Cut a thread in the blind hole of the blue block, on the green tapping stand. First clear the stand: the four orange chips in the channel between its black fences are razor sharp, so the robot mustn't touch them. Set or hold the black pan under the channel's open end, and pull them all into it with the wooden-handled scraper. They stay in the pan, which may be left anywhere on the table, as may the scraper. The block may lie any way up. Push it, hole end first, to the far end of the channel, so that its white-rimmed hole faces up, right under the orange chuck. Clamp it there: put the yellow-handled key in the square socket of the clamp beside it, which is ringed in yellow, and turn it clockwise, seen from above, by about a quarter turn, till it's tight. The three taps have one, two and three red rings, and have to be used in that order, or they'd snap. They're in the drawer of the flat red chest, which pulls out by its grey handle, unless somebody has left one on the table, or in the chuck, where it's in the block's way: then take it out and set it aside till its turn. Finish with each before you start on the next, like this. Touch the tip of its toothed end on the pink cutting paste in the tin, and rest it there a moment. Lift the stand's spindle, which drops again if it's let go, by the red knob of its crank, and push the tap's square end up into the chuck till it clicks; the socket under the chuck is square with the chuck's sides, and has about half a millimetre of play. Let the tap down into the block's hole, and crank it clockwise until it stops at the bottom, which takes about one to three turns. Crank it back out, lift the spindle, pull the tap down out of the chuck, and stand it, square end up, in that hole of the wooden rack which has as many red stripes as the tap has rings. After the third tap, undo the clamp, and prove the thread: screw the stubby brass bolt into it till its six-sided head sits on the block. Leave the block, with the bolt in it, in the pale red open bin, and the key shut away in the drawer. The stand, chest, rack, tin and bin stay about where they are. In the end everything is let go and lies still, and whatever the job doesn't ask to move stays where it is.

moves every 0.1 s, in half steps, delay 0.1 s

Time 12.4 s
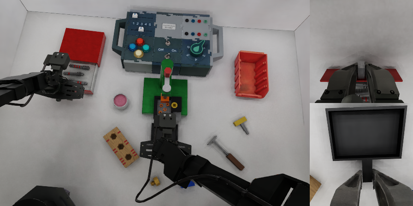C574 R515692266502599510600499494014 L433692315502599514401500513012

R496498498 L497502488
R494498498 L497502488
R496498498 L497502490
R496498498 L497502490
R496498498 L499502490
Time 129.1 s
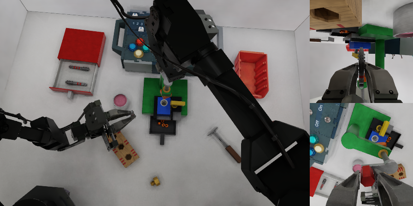C574 R512631314500600500535500406020 L489671291586532540458500591010

L444506448498502500491
L463508461
L473510462
L477510462
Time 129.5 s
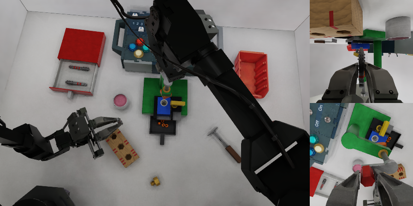C574 R512631314500600500535500406020 L481671286586532540458498591010

L475510464
L477510470
L484508471
L488508473
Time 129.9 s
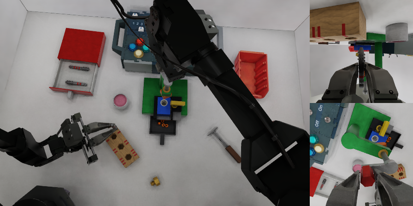C574 R512631314500600500535500406020 L477673282586532540458498591010

L490506473
L490506475
L490506475494500500491
L492504477
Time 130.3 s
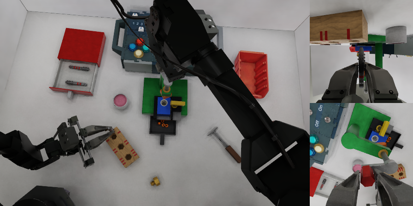C574 R512631314500600500535500406020 L475673280586532540458498591010

L496504478
L501504482
L503504484
L503504484
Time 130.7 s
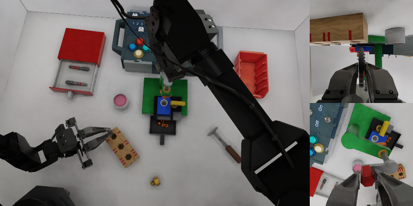C574 R512631314500600500535500406020 L474674279586532541458498591010

L503504484494502500491
L503502488
L502502494
hold
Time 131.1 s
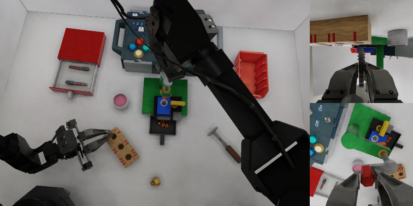C574 R512631314500600500535500406020 L474674278586533539458500591010

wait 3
L504502500
L508508501
L506516502
L506522502
L500520504
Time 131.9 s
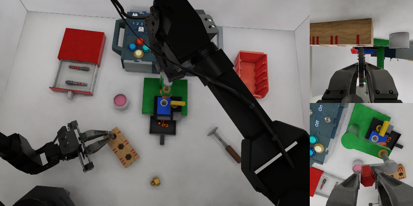C574 R512631314500600500535500406020 L475676277586534539458502591010

L497514506
L498510506
L500506504
L502504504
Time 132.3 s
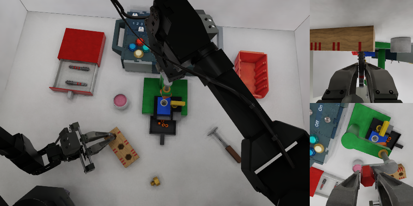C574 R512631314500600500535500406020 L475678276586534538459502591010

L506504505
L505506510
L505508512
L499506512
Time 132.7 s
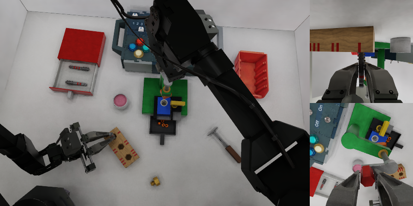C574 R512631314500600500535500406020 L475679277586534539458502591010

L497506510
L495506506
L494506502
L496508502
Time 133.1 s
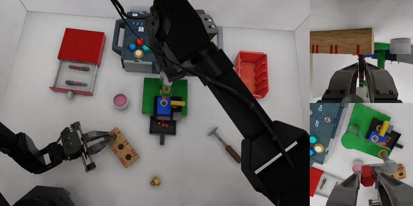C574 R512631314500600500535500406020 L475680277586534538458502591010

L500510504
L502508506
L503508508
L501504508
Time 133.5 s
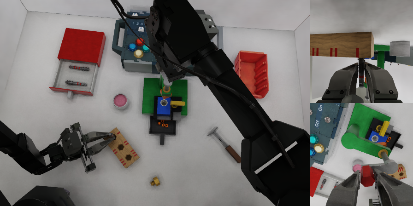C574 R512631314500600500535500406020 L475681277586534539458503591010

L501502508
L500502506
L500500506
L500500506
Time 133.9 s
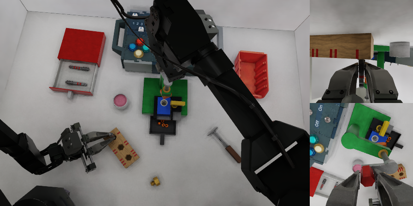C574 R512631314500600500535500406020 L475681277586534539458502591010

L502500504
L500500504
hold
hold
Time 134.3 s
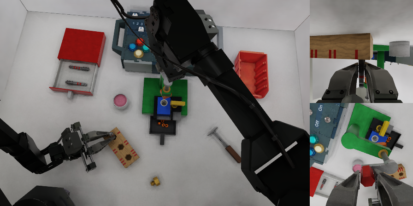C574 R512631314500600500535500406020 L475681277586534539458501591010

hold
L500500502502500500517
L500500500500500500517
L500500500500500500514
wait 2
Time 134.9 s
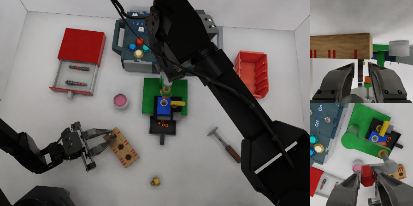C574 R512631314500600500535500406020 L475681277586533539458500591025

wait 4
L473492492
L447484484500500504500
L443484495509500517500
L460486503517502531500
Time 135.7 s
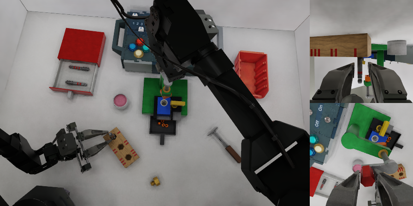C574 R512631314500600500535500406020 L470680277585535539459499591025

L482490505521508536500
L485492511521510538500
L485492515521510538500
L483492517521508540500
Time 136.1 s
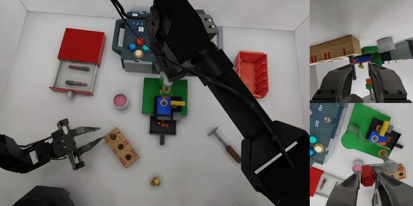C574 R512631314500600500535500406020 L465679279578547541465479591025

L484494519521508540500
L482494520521508538500
L480494522519506539500
L476492526519504541500
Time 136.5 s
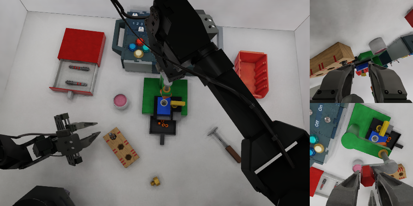C574 R512631314500600500535500406020 L462678283568559544477460589025

L476492528519506541500
L476490530517504541500
L473492534516502543500
L471488542516502543500
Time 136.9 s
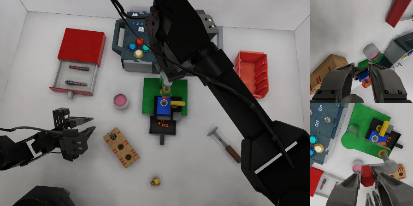C574 R512631314500600500535500406020 L458677287554569548492447584025

L468486549514500543500
L466484551512498543500
L464482555510496543500
L465482557506496544500
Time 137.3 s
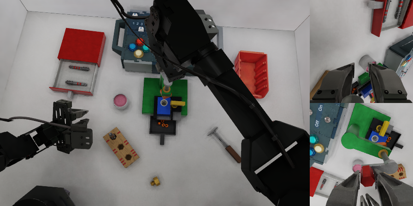C574 R512631314500600500535500406020 L453675294535578553509441580025

L461486561499490542500
L457486566495488543500
L465494565491486541500
L473502560487488541500
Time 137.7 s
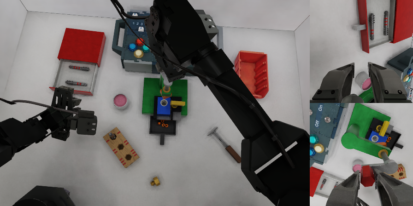C574 R512631314500600500535500406020 L447674303511584553521446582025

L479506558481488538500
L479508558477488534500
L480514556470484529500
L482518556468480525500
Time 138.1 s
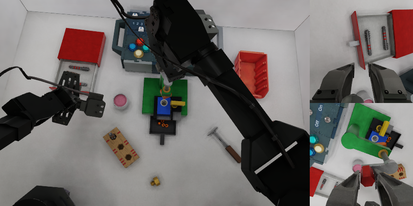C574 R512631314500600500535500406020 L442676312488590542528463589025

L488518553470480521500
L490516547473482516500
L493512541479486512500
L496502528489490507500
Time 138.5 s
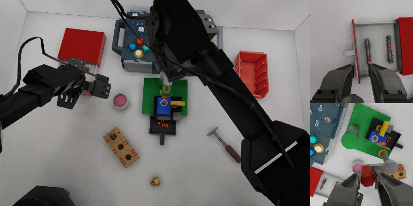C574 R512631314500600500535500406020 L440680319473594522522484596025

L498502524490492505500
L496500524490492503500
L496500524490492503500
L494498525492492503500
